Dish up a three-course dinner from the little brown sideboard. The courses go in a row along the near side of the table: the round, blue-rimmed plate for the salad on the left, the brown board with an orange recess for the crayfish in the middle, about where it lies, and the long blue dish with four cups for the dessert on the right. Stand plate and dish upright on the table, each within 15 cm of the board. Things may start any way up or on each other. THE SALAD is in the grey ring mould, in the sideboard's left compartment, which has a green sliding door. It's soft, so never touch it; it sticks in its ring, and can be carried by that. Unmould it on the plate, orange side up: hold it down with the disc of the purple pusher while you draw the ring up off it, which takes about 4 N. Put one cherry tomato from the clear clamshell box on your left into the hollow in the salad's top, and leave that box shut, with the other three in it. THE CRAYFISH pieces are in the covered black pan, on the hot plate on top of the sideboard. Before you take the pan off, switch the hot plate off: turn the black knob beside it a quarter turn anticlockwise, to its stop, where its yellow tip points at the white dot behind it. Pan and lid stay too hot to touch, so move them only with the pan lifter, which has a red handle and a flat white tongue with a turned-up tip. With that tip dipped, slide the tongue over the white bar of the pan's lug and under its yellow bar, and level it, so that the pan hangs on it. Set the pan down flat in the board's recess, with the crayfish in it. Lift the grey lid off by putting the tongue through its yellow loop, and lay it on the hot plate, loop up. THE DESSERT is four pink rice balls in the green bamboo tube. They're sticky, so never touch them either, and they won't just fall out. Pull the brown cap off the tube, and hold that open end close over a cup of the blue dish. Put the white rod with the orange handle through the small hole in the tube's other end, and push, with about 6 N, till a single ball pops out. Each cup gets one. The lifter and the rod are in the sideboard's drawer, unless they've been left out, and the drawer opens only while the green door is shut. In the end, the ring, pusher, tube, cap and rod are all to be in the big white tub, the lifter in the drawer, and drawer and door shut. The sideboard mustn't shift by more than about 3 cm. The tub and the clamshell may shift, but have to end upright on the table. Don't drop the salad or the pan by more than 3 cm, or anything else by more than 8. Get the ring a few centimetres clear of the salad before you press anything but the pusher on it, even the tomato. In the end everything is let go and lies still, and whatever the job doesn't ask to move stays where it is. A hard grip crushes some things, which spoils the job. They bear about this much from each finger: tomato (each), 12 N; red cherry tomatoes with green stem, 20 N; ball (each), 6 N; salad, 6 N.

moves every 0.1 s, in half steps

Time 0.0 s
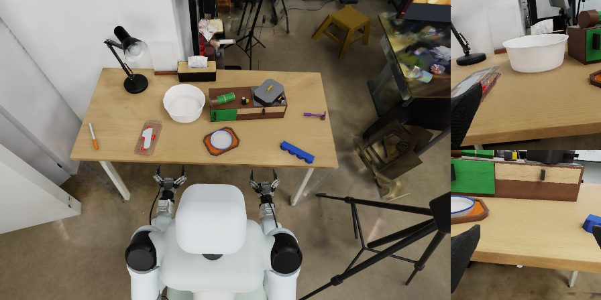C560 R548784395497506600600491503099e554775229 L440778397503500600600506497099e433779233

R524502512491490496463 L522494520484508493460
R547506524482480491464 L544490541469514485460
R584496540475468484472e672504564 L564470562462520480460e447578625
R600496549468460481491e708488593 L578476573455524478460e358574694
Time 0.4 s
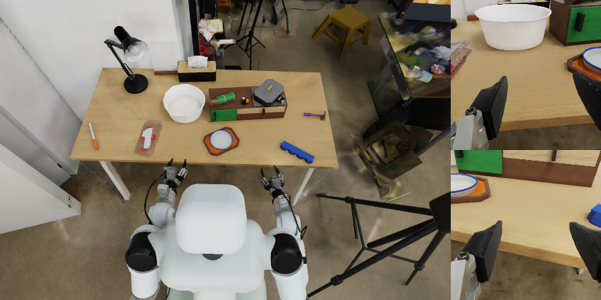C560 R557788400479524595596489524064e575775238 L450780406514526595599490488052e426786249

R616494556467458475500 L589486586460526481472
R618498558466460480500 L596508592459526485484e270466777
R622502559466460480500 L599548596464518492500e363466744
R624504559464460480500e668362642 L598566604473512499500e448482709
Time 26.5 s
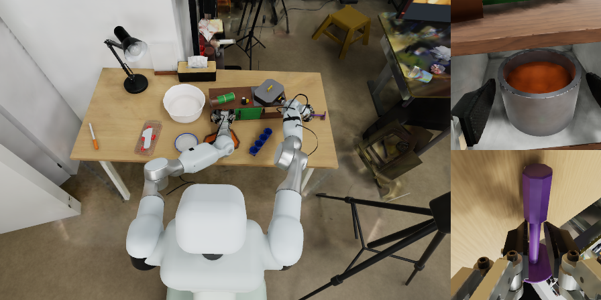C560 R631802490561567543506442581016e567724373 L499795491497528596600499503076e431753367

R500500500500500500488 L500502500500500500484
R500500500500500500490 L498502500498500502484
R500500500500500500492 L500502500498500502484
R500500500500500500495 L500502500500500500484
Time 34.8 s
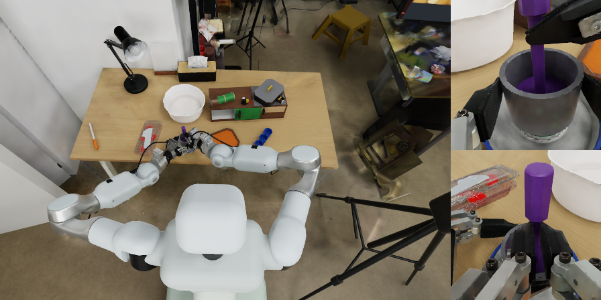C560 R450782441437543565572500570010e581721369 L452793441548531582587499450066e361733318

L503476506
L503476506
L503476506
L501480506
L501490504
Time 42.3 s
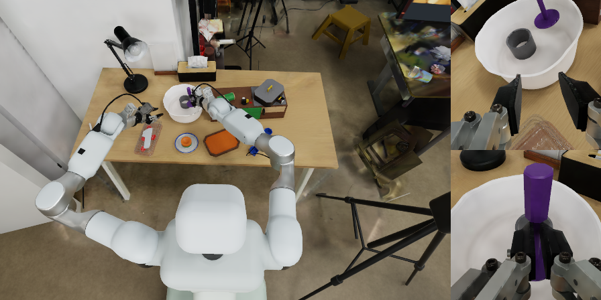C560 R454772494446549568578500562010e556720375 L420765458546558567565529430031e360716321

R505596507 L462532367519520549484
R504576501 L465546372518520556484
R504558499e489538494 L465552376517520560486
R504528501500500500517e495526497 L470568381513520563488
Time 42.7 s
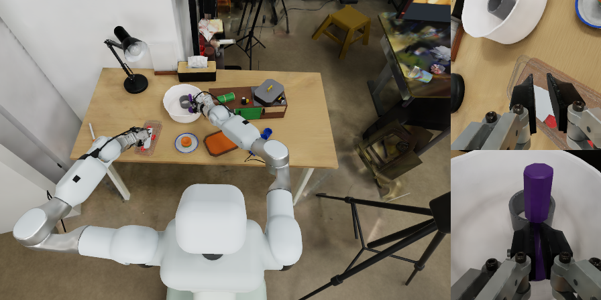C560 R455785494446550568579499562011e552727375 L408774434527565571536562430010e354713298

R502514500498500500517 L472580387511520563491
R502502502498500500515 L480582402508518553494
R502500500500500500505 L483576416504514544500
L489560437502512532500
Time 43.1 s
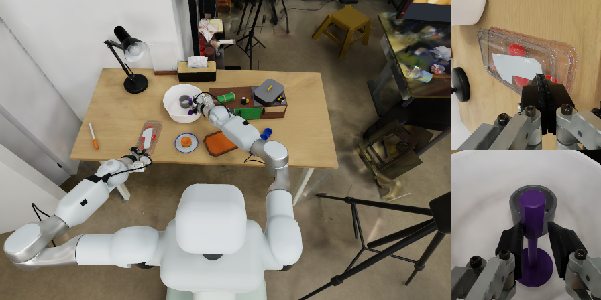C560 R454785494446550568578500562026e552728374 L402788417510567573502573432000e353711286

L491548451502508524500
R502502502 L495524474502504514500
R502502502 L501512486
hold
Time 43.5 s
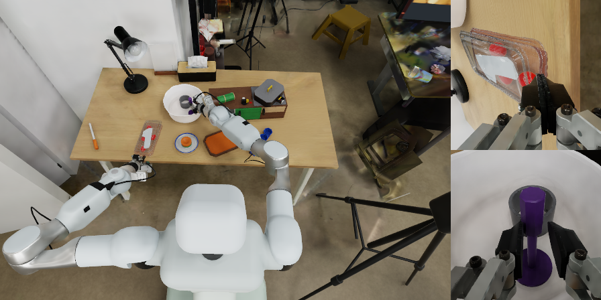C560 R455785494446550568578500562026e553728374 L401793413507567574494574433000e354711285

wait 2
R513490483 L496512513498502500500
R525478467 L495524527498506500500
R523454467 L494528534
R509438472 L493528530
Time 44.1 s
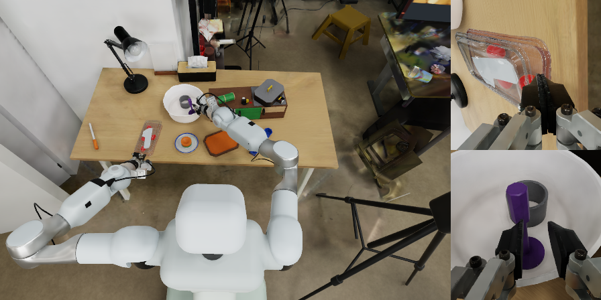C560 R460781489447550568579499561026e562726373 L401796418508568573492574433000e353712289

R507428472500498502505 L500524524
R517428471500500502505 L500522520
R532446454 L499510514500500498514
R543464433 L499500508500500498510
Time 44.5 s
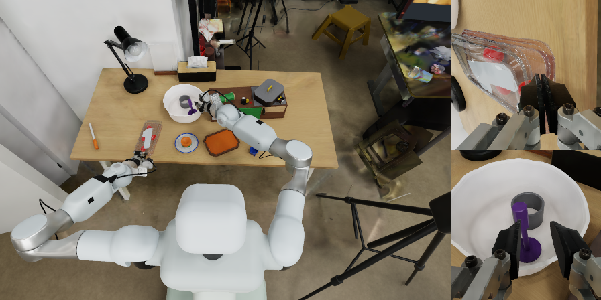C560 R466770482447550569579500561030e574721371 L401799421509568573492574433006e353713294

R569482419 L499492508500500500528
R581484410 L502490512500500500521
R602498423503500504500 L502490512500500500515
R611510437505500505500 L501494508500500500505
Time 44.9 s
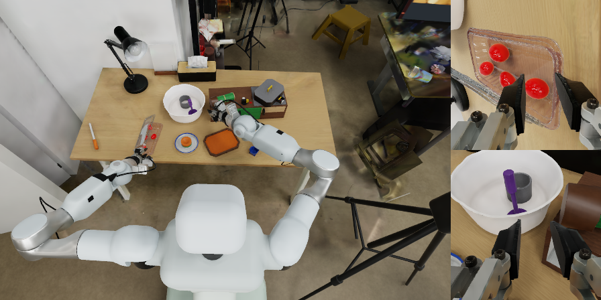C560 R486768468447548570580500560030e596721360 L401797423509567573492574433027e354713294

R619528448505510505500e597532418 L501494508500498500513
R620534454505518505500e582538416 L502492510500498500513
R600540470505532505500 L503496506500500500510
R596540493505544503500
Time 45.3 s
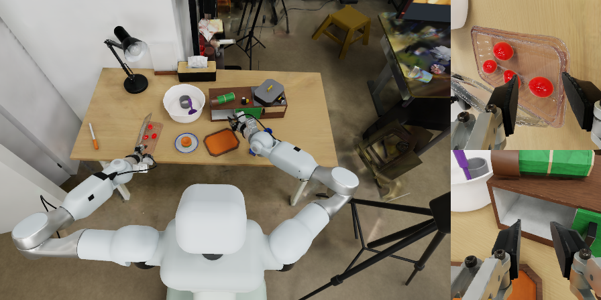C560 R511775463461543581590499544030e610728347 L401796424508567574492574433040e354714295

R571548510501548504500
R568550530500552502500
R535544547500536502500e456554526
R516540556500520502500e454546527
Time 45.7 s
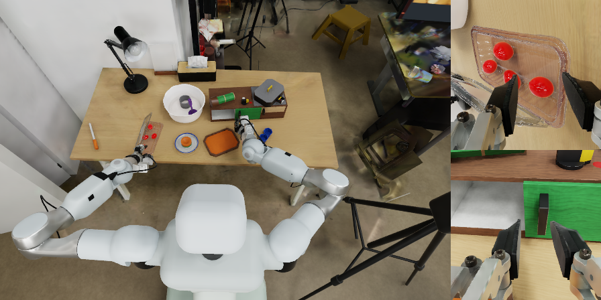C560 R521784469486542589599500516030e605736349 L401796424508567574492574433040e354714295

R510530553500510500500
R502522544
R470510524500496500500
R447502508500492500500
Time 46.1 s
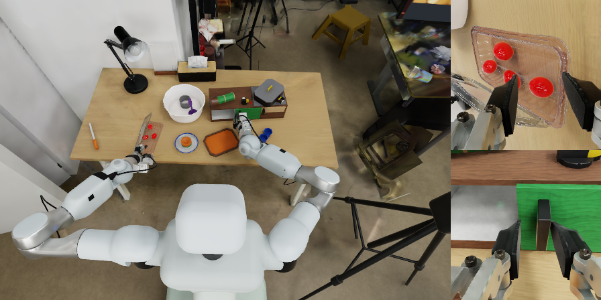C560 R519787476487542590599500514031e598740353 L401796424508567574492574433040e354714295

R420500496500488502500
R408498494500486502500e461524519
R403498491500486500500e457526520
R405498491500486502500
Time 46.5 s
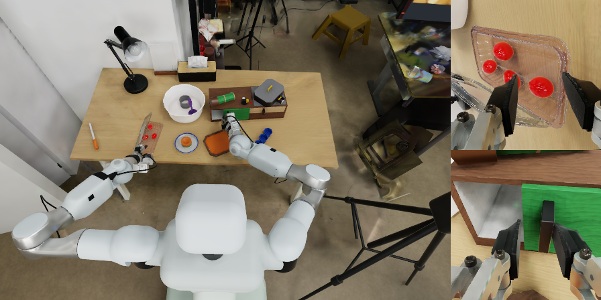C560 R501787475479542588597500523031e591743357 L401796424508567574492574433040e354714295

R417498493500488502500
R428500495500490500500
R444500496500492500500
R455498496500492500500
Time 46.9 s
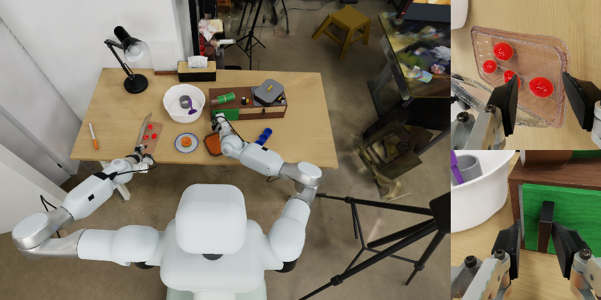C560 R488787474473542587596500530031e585744360 L401796424508567574492574433040e354714295

R478498500e488510502
R488498500e494512499
hold
hold
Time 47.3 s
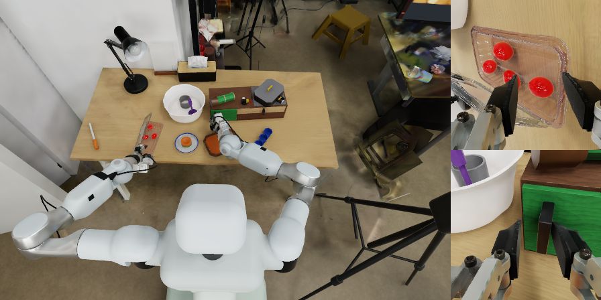C560 R487787474472542586595500531031e584745360 L401796424508567574492574433040e354714295

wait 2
R510486478 L496490513500482478494
R522474455498502502500 L493482528500464455494
R532456462497514507515 L485470541504454444488
R530444476496522509515 L482462548505448440488
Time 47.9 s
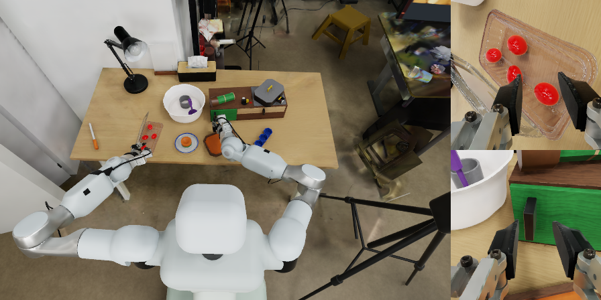C560 R492782468477543587597502524039e587745358 L401794429511564576535568436030e354714296

R535420502491538516511 L472466536503448436488
R544404520487552521500e442510527 L470466524503448436493
R558402538490558522500e429508533 L458468518501448437489
R580426547488562524500 L460470515498450435491
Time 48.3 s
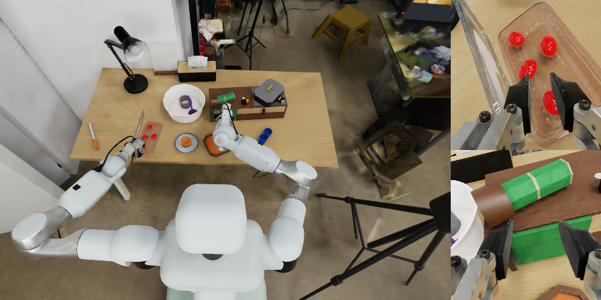C560 R503766472504550587598516487045e578745363 L397789433513560579583537459017e354714295

R595458552486560523500 L452476515498454443494
R591472553487556521500 L450480513497458450500
R585510546487554519500 L468490502490470467522
R572536538487550517500 L484496491487482482522
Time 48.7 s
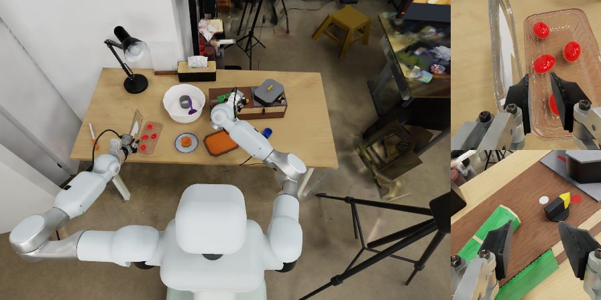C560 R519763481528559576582527449045e566742368 L390788433511561578598506481025e353713293

R562558540490538512500 L512504467476490492516
R555564545492530510500e468480514 L527514448465492498505
R544554539495518505500e484478511 L535506455469496499500
R532532533500506500500 L533502468476498500500
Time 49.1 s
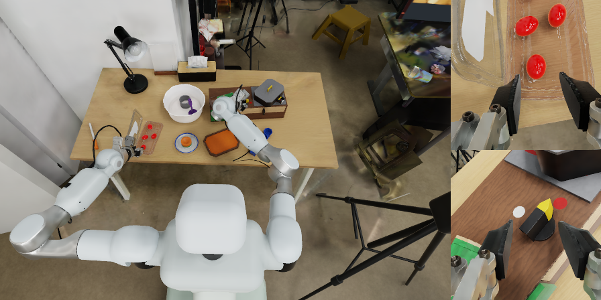C560 R528774489536564568570529435045e559739371 L394793423509578562599499487035e354713294

R515516518500502498494 L516496485488500502500
R507506505498502498494 L506490501
R500500500500500500488 L497490505
R502498500500500500488 L497490505
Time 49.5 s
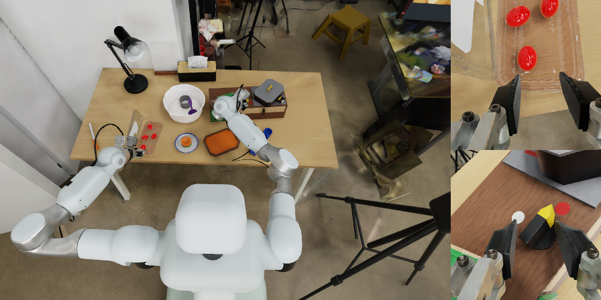C560 R529775490536564567570529435036e559739371 L396793421509580559599499486035e354714296

R502500500500500500488 L497490505
R502500500500500500488 L497490505
R502500500500500500488 L498494502
R502500500500500500488
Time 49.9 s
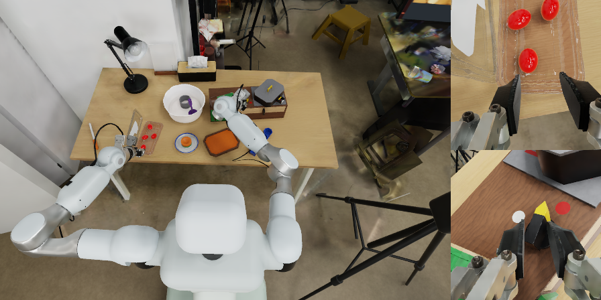C560 R528775490536564567570529435023e559739371 L396792422509580560599499486035e354714296

R504500499500500500488
R502500500500500500489
R502500500500500500490
R500502500500500500492
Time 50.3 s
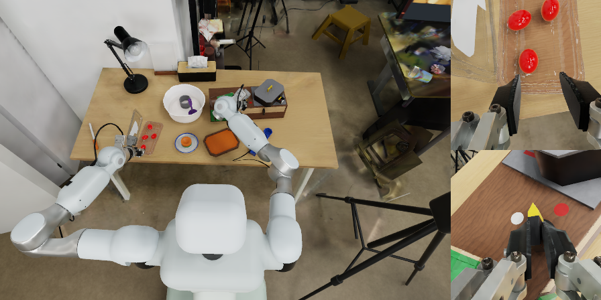C560 R529775490536564567570529435015e559739371 L396792422509579560599499486035e354714296

R500502500500500500495
R500502500500500500495
R500502500500500500504
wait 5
R498500500499480492500
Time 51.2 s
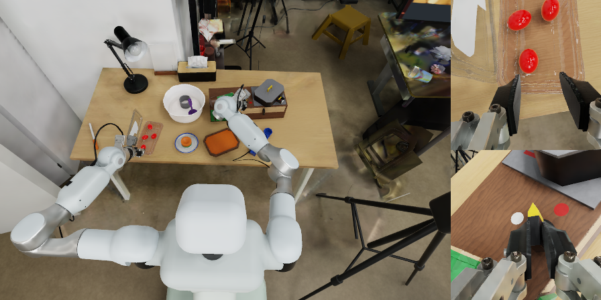C560 R529775490535564568572528437014e561739370 L396792422509579560599499486035e354714296

R498500500498460486500
R498500500497450484500
R498500498497448484500
R498498498497448482500
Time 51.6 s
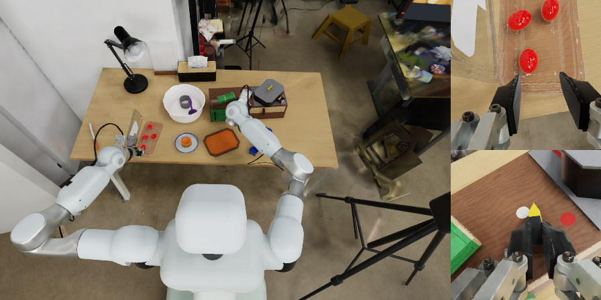C560 R529775491517563576592517465013e575739366 L396792422509579560599499486035e354714296

R498498498497450482500
R498498498497450482500
R498498498497450482504
R498498498499456484500
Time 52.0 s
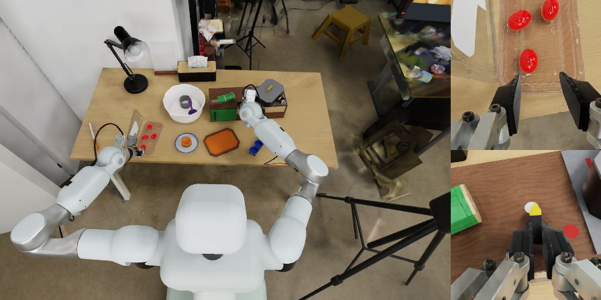C560 R528775491497563577600505500011e587734363 L396792422509579560599499486035e354714296

R500496498499462486500e541442491
R500496498499478492520e524454498
R502496498499494496520
R498496500500500500515
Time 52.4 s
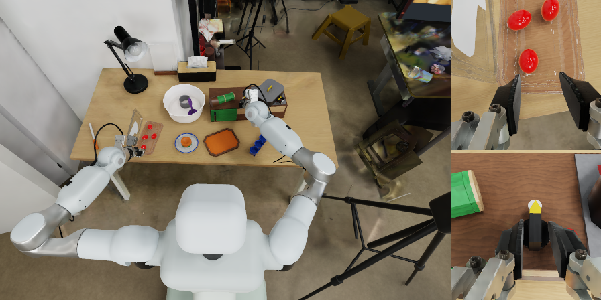C560 R528776490490564576599500513028e592728362 L396792422509579560599499486035e354714296

R498494500
R498494500
R498494500
R498494500
R498496500
hold
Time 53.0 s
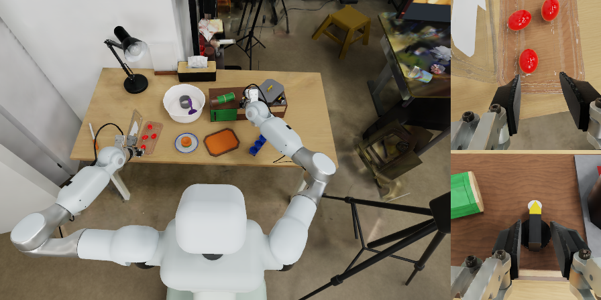C560 R528775490490564576599500513030e592728361 L396792422509579560599499486035e354714296

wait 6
R501482484 L495518517500510500500
R505464469 L490534532500522500500
R505456469 L484552537498518498500
R503462471e526454489 L488554537498510498500
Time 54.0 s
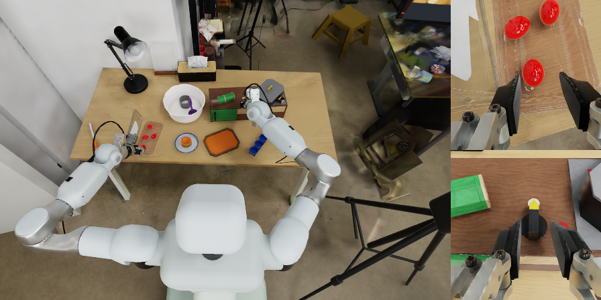C560 R528769485489565576599501513030e595726360 L395797428516579559597499474035e354715301

R501480484e519450494 L497546529
R508492497 L500538520
R504504499 L500522510
R502504500e502490500 L502512502
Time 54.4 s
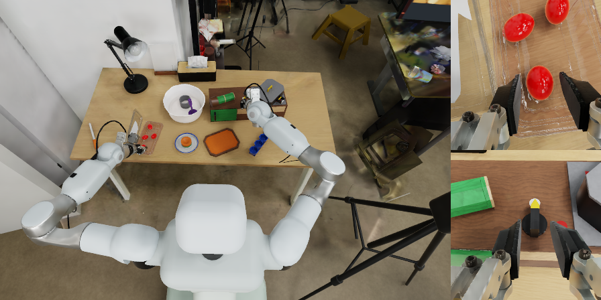C560 R529767484490564576599501513030e597721359 L395803432517579559596499473035e355717306

Re502490500 L502506500
L502506500
L502506500
L502506500
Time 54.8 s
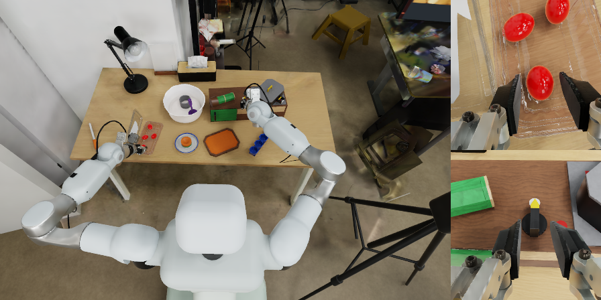C560 R529767484490564576599500513030e597720359 L395803432517579558596499473035e355717306

L502504500
hold
hold
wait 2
L500500500500500500495
